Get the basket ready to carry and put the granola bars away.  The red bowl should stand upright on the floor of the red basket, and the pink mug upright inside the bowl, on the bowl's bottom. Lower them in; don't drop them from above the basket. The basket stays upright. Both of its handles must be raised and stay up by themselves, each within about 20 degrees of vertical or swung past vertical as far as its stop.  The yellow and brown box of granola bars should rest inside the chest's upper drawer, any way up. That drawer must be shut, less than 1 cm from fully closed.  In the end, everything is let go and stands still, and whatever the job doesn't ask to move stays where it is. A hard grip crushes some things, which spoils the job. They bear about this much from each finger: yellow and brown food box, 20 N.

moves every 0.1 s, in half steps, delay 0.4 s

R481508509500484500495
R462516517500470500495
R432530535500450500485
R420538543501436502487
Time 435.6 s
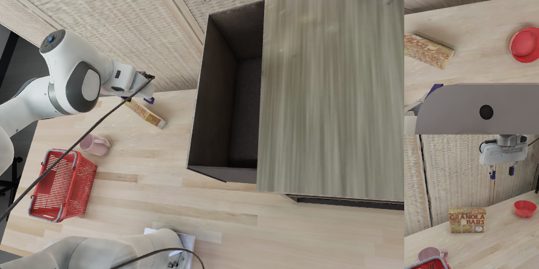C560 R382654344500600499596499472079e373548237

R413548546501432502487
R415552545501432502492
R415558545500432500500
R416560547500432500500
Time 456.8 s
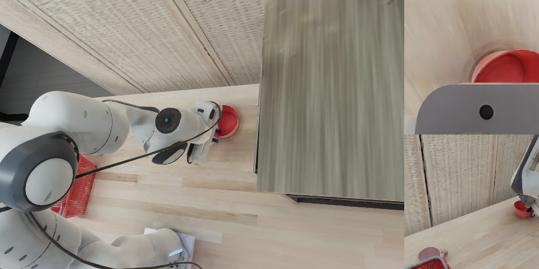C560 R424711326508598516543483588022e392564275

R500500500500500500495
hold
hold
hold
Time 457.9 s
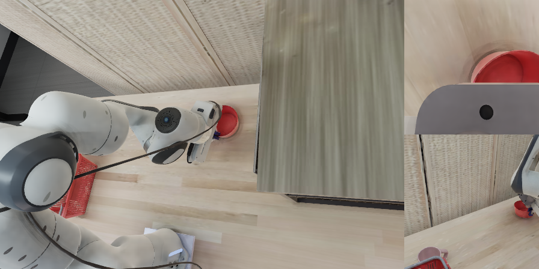C560 R424711326508598516543482588003e391563274

R494440500
R465406499
R436396500501498502500
R398420496498494501500
R381440497497494500500
R373450497497496500500
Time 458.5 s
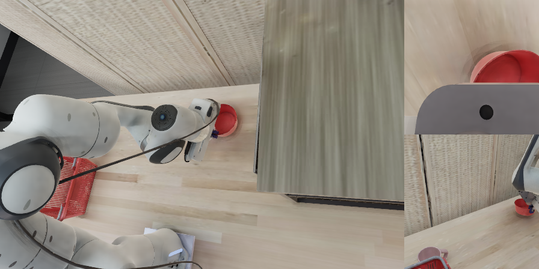C560 R422702326508598516543482589002e386558267

R365446501498496501500
R362444500498494501500
R371450501498494501500
R370456497497494500500
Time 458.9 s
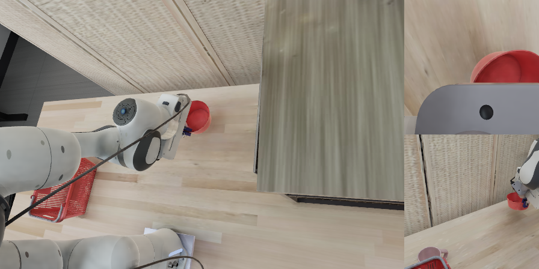C560 R403690326507599514540484590002e378550250

R367454491498494501500
R366456484498496501500
R368460479497496503500
R367468472497494503500
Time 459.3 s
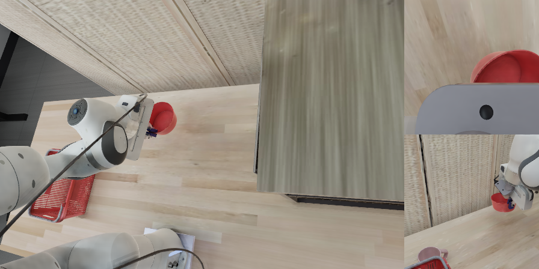C560 R372679325506599513535486593002e377548235

R367468472497494503500
R369472465498494501500
R368474461498494501500
R368478458498496501500
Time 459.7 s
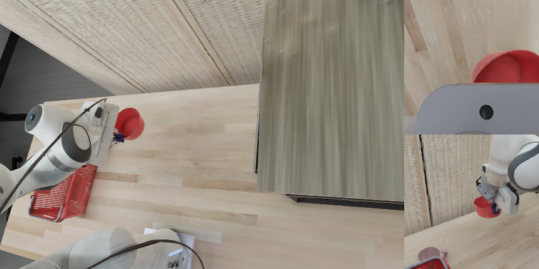C560 R344672321504599511531488594002e375548228

R368482455496496501500
R370484454496496501500
R370484451497496503500
R373486449498496501500
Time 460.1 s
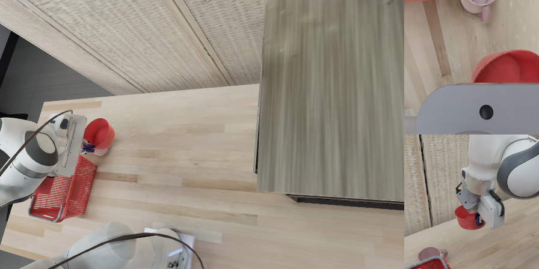C560 R320668314504599511527488596002e372548228

R373488446498496501500
R376490446498496501500
R379492446498496501500
R407492457497496500500
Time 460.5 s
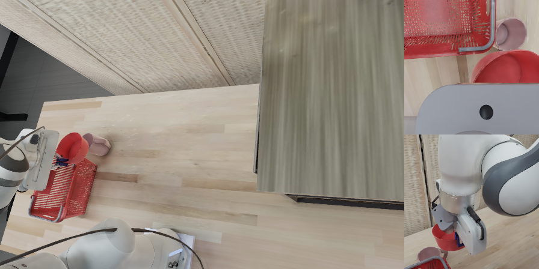C560 R290666302503600509523491597002e364548233

R427492468
R460492484
R474494488
R490494495
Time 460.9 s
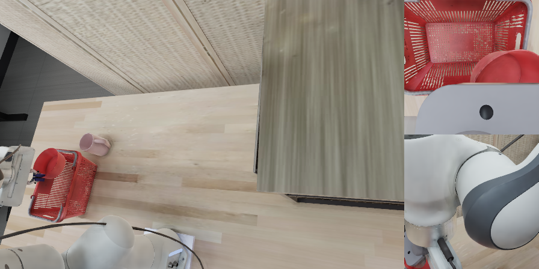C560 R269665292502600508520492598002e357549238

R494494500
R498494501
R498494501
R498494501
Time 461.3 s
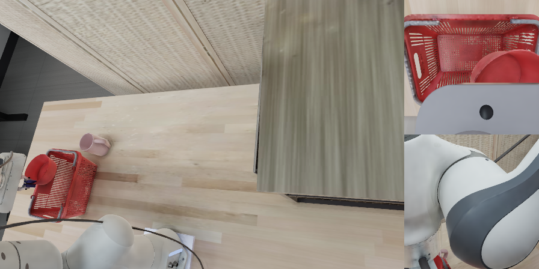C560 R261665288502600507520493598002e353551241

R498494501
R500494500
R500496500
hold
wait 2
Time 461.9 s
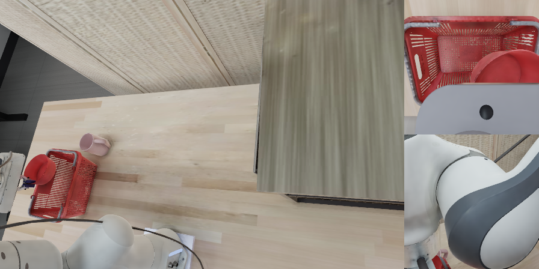C560 R260664288502600507520493598002e353551241

R500528500500498500506
R502556499
R498586501
R497592503
R497590503
